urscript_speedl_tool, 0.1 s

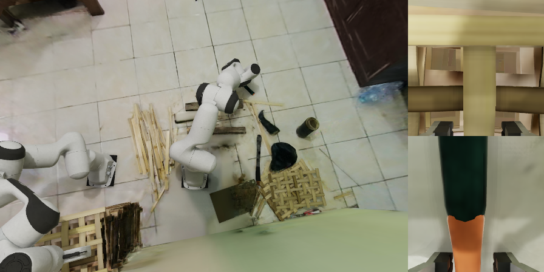R 255 1525 820, -21 95 23, -75 -1 -66, 34. L -490 901 -203, -12 98 -14, -96 -15 -22, 40. Camera 1538, 0 97 26, 100 0 0

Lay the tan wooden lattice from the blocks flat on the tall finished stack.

speedl(in_tool([0.000, 0.000, 0.000, 0.00, 0.00, 0.00]), a=5) # right
rq_move(146) # right
speedl(in_tool([0.000, 0.000, 0.000, 0.00, 0.00, 0.00]), a=5) # left
rq_move(117) # left
